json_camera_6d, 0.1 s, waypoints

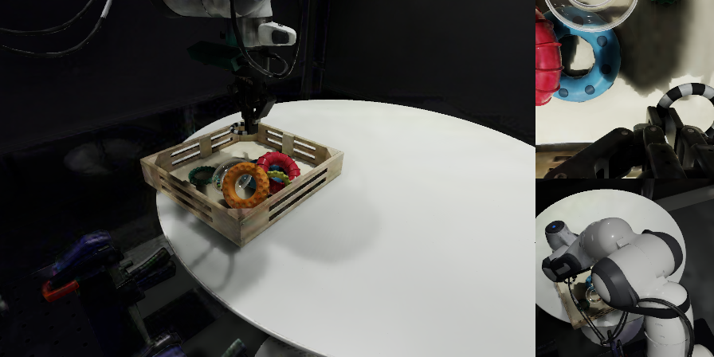R -38 -113 695, -2 85 52, -68 -39 62, 11. Camera 359, 1 -84 -53
{"arm": {"position": [-0.038, -0.113, 0.695], "rotation": [-0.734, 0.341, -0.588, -0.679, -0.393, 0.620], "gripper": 0.011}}

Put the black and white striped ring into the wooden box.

{"arm": {"position": [-0.037, -0.117, 0.699], "rotation": [-0.731, 0.363, -0.578, -0.683, -0.392, 0.617], "gripper": 0.000}}
